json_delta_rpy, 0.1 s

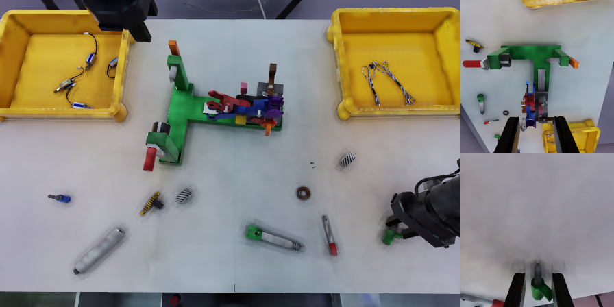R 150 -369 15, -27 23 -93, -66 -75 0, 25. L 420 124 316, 0 -7 -100, 99 -10 1, 33. Camera 143 3 602, 29 0 -96, 1 -100 0

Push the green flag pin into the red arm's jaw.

{"right": {"grip": 0.45}, "left": {"grip": 0.73}}
